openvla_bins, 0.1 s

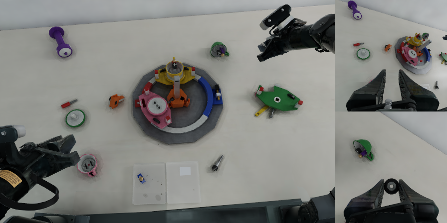R 307 -210 756, -25 -15 96, 78 -61 11, 29. L -224 65 522, 27 -40 87, 93 -12 -34, 27. Camera 695, -4 -43 -90

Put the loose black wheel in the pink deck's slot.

117 127 122 133 133 116 0 130 129 131 118 133 120 72
